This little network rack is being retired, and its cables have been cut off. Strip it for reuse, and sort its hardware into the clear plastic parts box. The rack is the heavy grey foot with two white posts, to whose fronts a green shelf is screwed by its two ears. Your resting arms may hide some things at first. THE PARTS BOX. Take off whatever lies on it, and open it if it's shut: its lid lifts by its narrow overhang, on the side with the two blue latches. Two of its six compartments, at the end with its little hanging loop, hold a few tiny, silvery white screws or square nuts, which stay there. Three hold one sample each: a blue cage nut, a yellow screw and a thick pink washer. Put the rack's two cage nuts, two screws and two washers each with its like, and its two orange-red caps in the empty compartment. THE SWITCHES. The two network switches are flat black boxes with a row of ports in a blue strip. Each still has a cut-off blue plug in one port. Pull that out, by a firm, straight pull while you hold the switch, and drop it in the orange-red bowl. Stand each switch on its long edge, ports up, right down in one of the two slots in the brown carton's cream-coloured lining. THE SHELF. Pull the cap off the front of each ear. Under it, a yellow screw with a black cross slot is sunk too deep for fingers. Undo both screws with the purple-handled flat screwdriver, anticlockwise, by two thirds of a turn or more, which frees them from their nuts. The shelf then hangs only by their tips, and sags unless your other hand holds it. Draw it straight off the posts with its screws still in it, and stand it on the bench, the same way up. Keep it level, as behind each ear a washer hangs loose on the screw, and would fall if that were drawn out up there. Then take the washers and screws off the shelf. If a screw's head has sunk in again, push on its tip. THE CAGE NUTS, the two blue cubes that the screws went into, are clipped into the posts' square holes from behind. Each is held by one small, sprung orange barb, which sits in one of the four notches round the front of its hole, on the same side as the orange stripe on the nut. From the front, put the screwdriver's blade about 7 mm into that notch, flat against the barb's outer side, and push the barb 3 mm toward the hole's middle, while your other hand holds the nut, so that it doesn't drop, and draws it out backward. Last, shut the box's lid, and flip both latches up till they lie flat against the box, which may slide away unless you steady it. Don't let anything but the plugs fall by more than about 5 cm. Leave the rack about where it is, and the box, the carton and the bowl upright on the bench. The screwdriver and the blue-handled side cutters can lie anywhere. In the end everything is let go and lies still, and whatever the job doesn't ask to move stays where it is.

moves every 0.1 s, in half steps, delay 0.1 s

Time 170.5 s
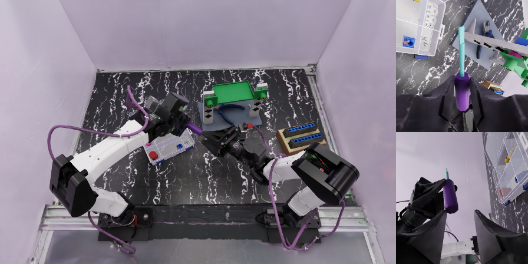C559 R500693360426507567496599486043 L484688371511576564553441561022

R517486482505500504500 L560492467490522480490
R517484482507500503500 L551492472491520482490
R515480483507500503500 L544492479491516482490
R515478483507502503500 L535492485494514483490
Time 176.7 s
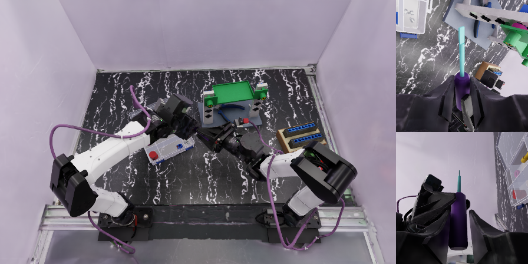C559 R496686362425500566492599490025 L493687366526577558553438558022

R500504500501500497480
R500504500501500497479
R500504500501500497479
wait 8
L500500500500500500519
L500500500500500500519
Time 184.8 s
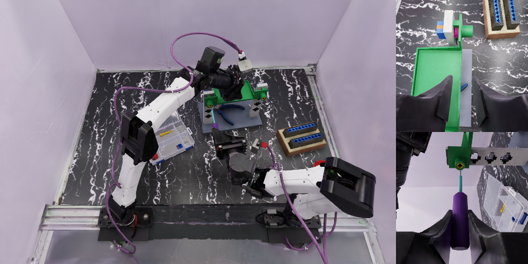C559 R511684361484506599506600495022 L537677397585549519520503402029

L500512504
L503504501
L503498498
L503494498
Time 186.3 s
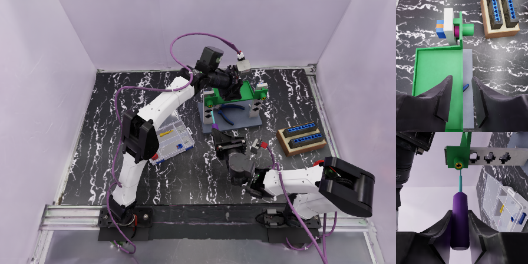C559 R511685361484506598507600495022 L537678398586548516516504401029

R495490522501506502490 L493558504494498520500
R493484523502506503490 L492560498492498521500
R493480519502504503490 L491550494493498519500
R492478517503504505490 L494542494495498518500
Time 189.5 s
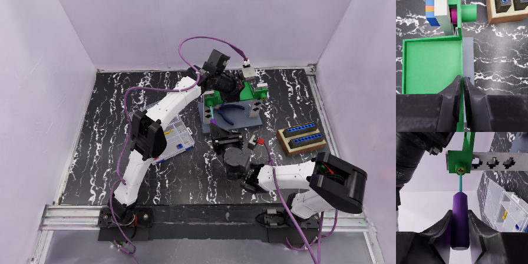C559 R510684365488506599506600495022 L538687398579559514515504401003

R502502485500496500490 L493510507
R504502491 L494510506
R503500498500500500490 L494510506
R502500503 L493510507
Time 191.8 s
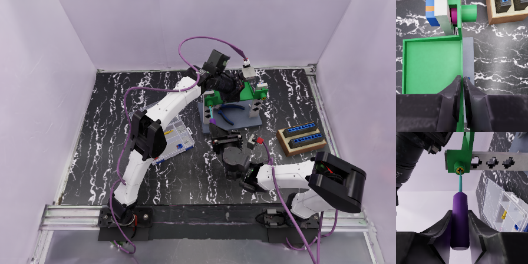C559 R509685366488507599507600494022 L538687398579559514515504401003

L499500503
L501496502
hold
hold
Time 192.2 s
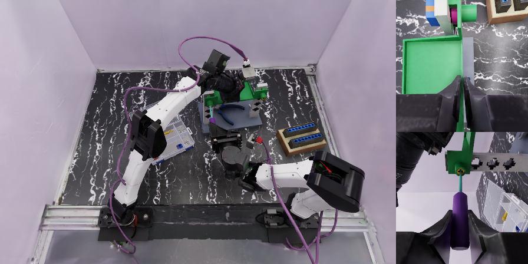C559 R509684367489506599507600494022 L538687398579559514515504401003

hold
hold
hold
hold
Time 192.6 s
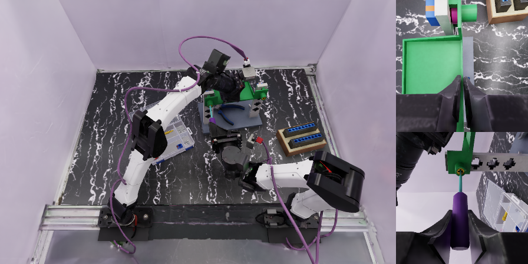C559 R509684367489507599507600494022 L538687398579560514515503401003

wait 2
R498500501
R498500504
R499500506
R500500507
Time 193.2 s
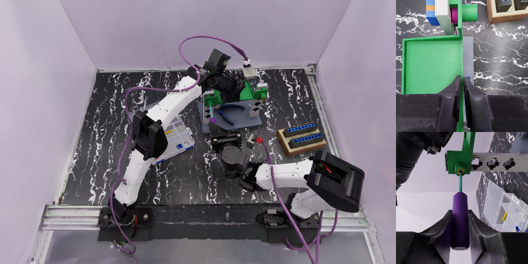C559 R509684367489507599507600494022 L538687398578560514516503401003

R502500506502498473490
R500500504505498445490
R502500503509496416490
R502500503509496402490
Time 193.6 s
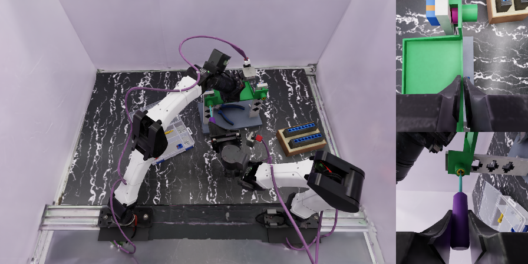C559 R509684367489507599518598495022 L538687398578560514516503401003

R502500503511494394490
R504500502512494391490
R504500502510494389490
R504498502512494388490
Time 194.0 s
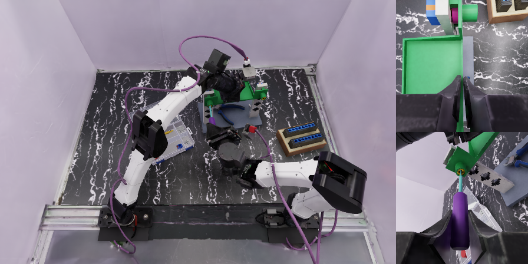C559 R508685367490507599560580501022 L537687398578560515516503401003

R504498502511494387490
R504498502512494388490
R504498502512494388490
R504498502512494391490
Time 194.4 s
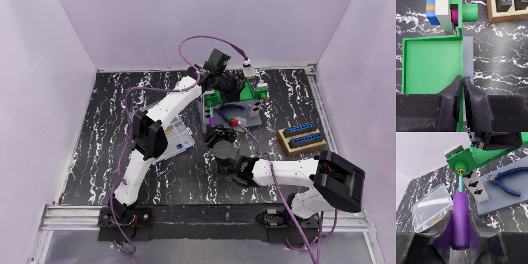C559 R509685367491508599592540506022 L537687398578561515516503401003

R504498502512494391490
R502496503512494391490
R501496502512494391490
R501496502512494391490
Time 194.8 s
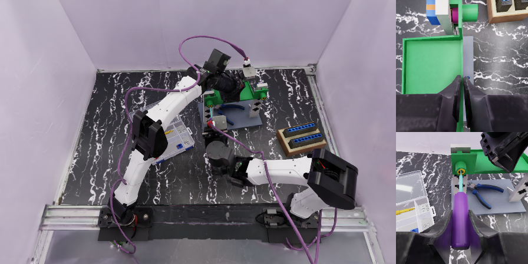C559 R509685367492507599599490509022 L537687398578561515516503401003

R501496502512494391490
R501496502513492393490
R501494502513492393490
R501494502511492394490
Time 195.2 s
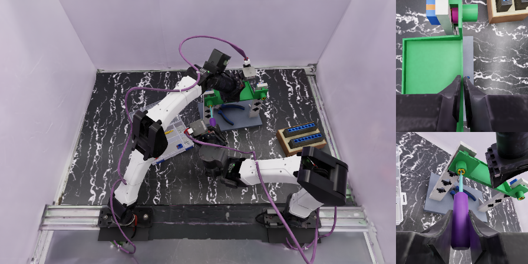C559 R509685367493507599581442510022 L537687398578561515516503401003

R499494503511492394490
R499494503511492394490
R499496503513492393490
R498496501512492391490
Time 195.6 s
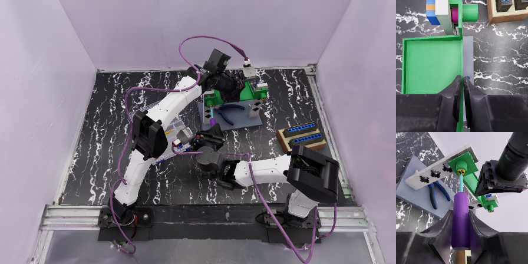C559 R509685366493506600543410509022 L537687398578561515516503401003

R498496501513492393490
R499496503511490394490
R499498503507492422490
R498498504505492452490
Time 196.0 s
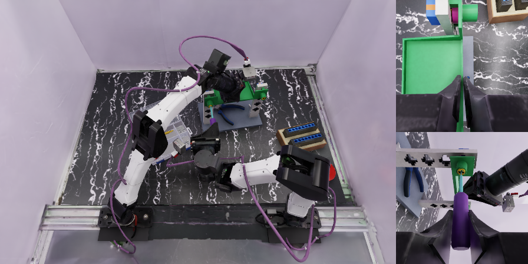C559 R509685366494505600495400505022 L537687398578561515516503401003

R498498504503494475490
R498500504502494489490
R498500504501494494490
R498500504
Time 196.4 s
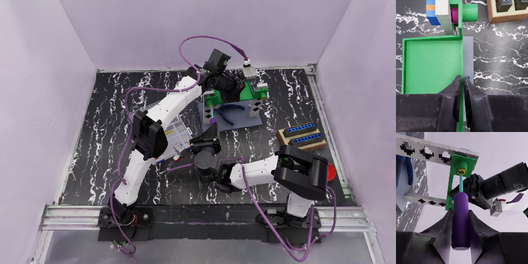C559 R510684366494506600479402504022 L538687398578561515516503401003

R498500504
R498500504
R498500504
R497500502
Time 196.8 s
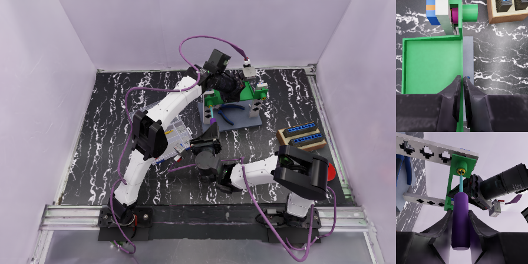C559 R510684366493505600477403503022 L538687398578561515516503401003

R497500502
R497500502
R497500502
R497500495500498504490
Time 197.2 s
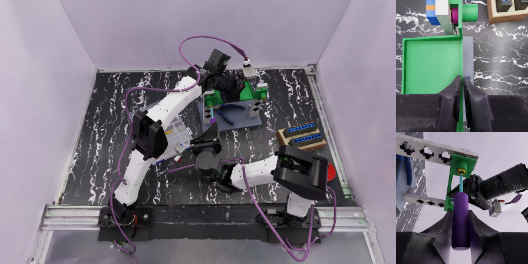C559 R510685366493505600477403503022 L538687398578561515516503401003

R498500485500498507490
R498500478499498510490
R499500472499498510490
R500500469499500510490
R503500467499500510490
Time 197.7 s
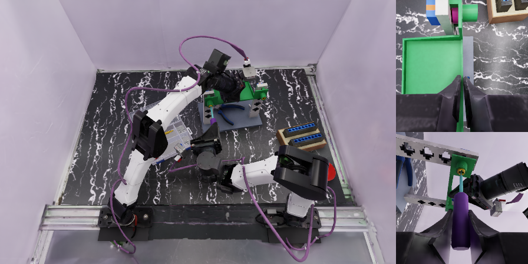C559 R510685366492505600479402503022 L538687398578560515516503401003

R504500462499502510490
R507500458499504510490
R506498461493506549490
R505498466490508589490
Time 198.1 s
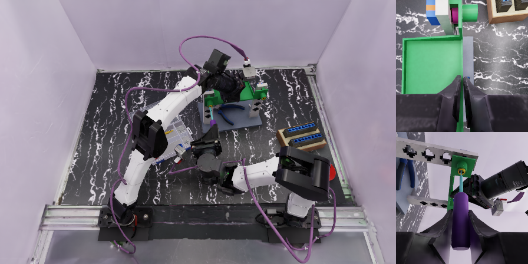C559 R509685364489505599483401503022 L538687398578560515516503401003

R513494475485512623490
R514490481484516643490
R511490484482516651490
R509492485481518654490
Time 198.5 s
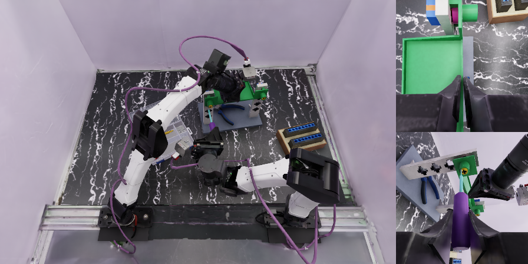C559 R509685362486506599532406510022 L538687398578560515516503401003

R508494486481516654490
R509498487480518655490
R512500490480518655490
R516506492479518653490
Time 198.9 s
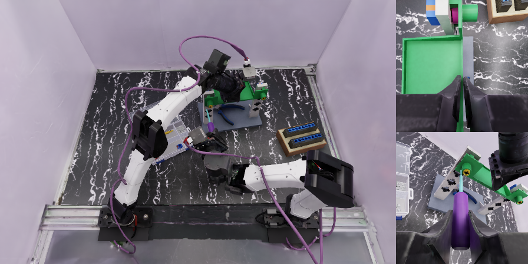C559 R507684361484505599586452516022 L538687398578560515516503401003

R516510492477518651490
R515508493477518651490
R512504493479516653490
R512500493480516655490
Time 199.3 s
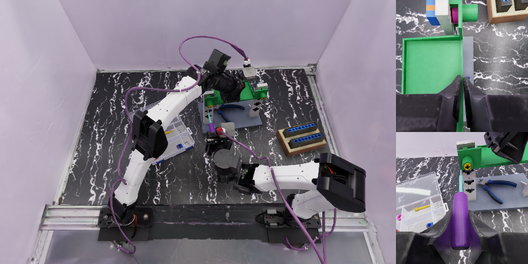C559 R508685361484505599597520515022 L538687398578560515516503401003

R511494495481518657490
R512488497480518659490
R512482497481518661490
R513484499482518663490
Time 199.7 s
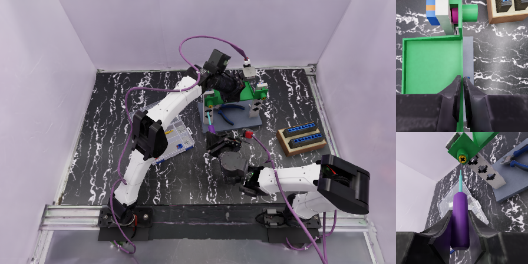C559 R508687360483505598562578506022 L538687398578560515516503401003

R514484500487518622490
R515490502491516579490
R518490503496516543490
R520492502498514523490
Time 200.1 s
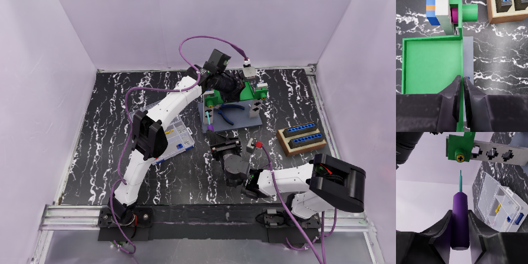C559 R507685360483504598513599498022 L538687398578560515516503401003

R520500502498514511490
R520506502499514506490
R520506502498514501490
R517508501499512498490
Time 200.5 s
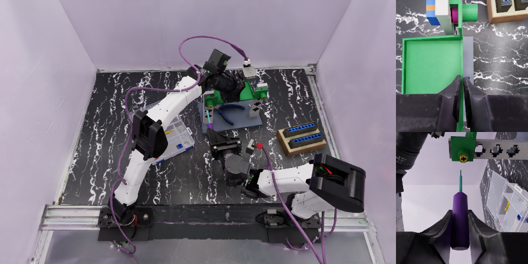C559 R507684360484503599504600498022 L538687398578560515516503401003

R514506500498510497490
R510506501500506496490
R504508500500504496490
R501506497
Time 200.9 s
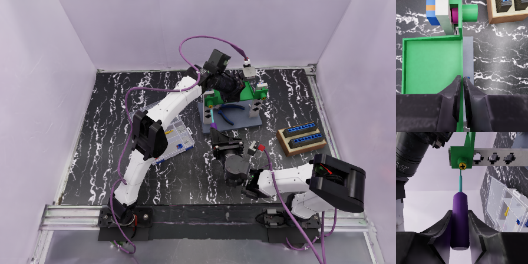C559 R510684361489503599503600497022 L538687398578560515516503401003

R498504497
R496502498
R494502499
R494502499
